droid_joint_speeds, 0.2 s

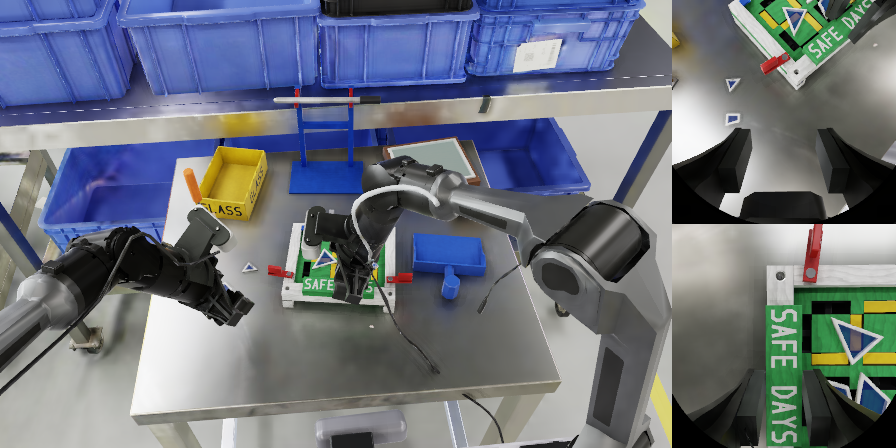R joints 38 106 -79 15 55 -51, 293 -13 49, 4 30 -95, 99 -15 -1, 28. L joints -20 70 -44 -22 41 43, 258 147 98, 36 -40 -84, -76 -65 -2, 55. Camera -196 19 736, 67 -4 -75, -7 -100 -2

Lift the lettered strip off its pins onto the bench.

[0.05, -0.10, -0.15, 0.01, 0.29, 0.11, 1.00, 0.00, 0.00, 0.00, 0.00, 0.00, 0.00, 0.35]
